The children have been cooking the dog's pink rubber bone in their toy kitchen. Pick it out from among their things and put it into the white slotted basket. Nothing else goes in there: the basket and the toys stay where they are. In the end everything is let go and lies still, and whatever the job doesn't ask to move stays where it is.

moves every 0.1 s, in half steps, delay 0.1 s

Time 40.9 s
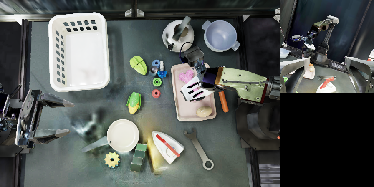C581 R551689285498600508410502455056 L458641258599488504500533594064

R510508510
R512508511497504500500
R510508510
R505504506
R502500504
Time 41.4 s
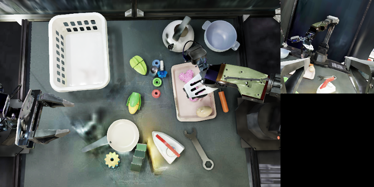C581 R553691286499600506410502457056 L458641258599488504500533594064

hold
hold
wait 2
R500526503
R499550502
R499566502
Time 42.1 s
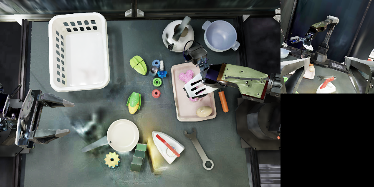C581 R553694286497600507410500457056 L458641258599488504500533594064

R500574503
R503568502
R503560502
R504548501
R504540501
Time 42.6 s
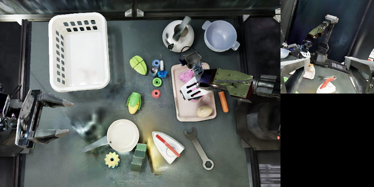C581 R552707287497600507410500456056 L458641258599488504500533594064

R504526501500502497460
R504516501500502497460
R503510500500502497460
R503508500500502497474
R504508498500502497477
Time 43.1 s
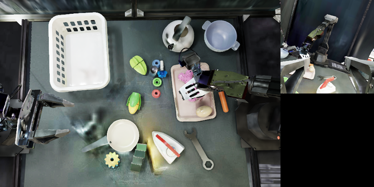C581 R552709287497600507410500457024 L458641258599488504500533594064

R503508500498500499477
R504508498497500498477
R500480500501500506490 L506502502
R497452500505500514490 L509504504502500501500
R493426500512500524490 L512504507503500502500
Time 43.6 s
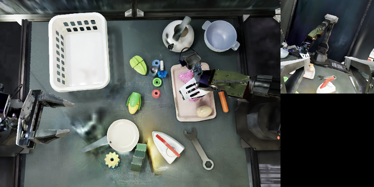C581 R552706287494600507410497457024 L459642257599489504500534594064

R492418497513496529490 L514504508
R494436495511496523490 L512494507
R489452492513492527490 L515492506504498498500
R484458491516486532490 L519492511506498499500
R480454490518482536490 L523496512506498499500
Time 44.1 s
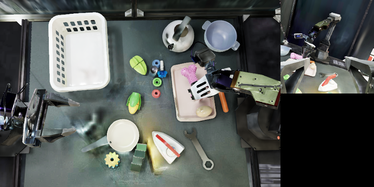C581 R550690287469593518414481452024 L462645259600492504499532595064

R476454492520482537490 L525496513507498498500
R471454492521482535490 L528496513507498498500
R468454489521480535490 L529496514508498499500
R463456486520480534490 L531498515508500499500
R458454487521480535490 L531498515508500499500
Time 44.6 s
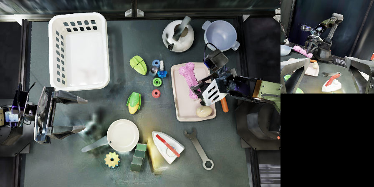C581 R545681286445580525427468440024 L467648260600494504498529596064

R453454483522476534490 L531498515507500498500
R448454479522476531490 L531498515507500498500
R439460475522474531490 L531496515508500496500
R432466470522472528490 L530496517506500495500
R426472469522472528490 L529496514506500495500
